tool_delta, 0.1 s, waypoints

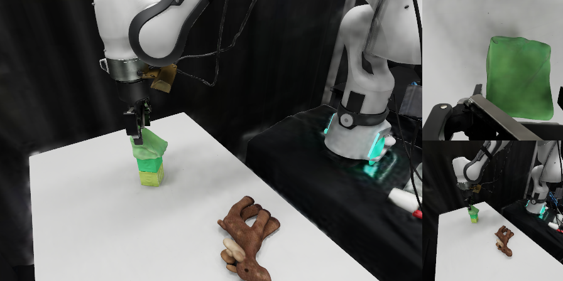R -186 374 582, 1 100 1, -1 1 -100, 85. Camera 537, 0 56 83, 100 1 0

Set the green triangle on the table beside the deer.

R500500511499499501500
